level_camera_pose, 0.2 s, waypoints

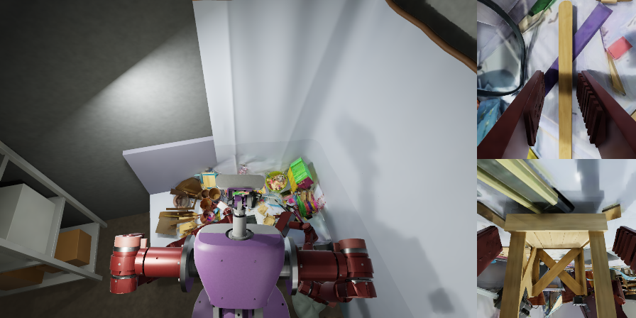R 197 1605 585, -57 74 36, -54 0 -84, 92. L -84 1611 682, 0 90 44, 80 26 -54, 25. Camera 1631, -1 83 56, 100 1 0
R549901396443574536446500416092 L479903420500590544580526446025

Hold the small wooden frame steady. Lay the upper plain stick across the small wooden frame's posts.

R548902397443574536446500416092 L479903421500590544580526446025
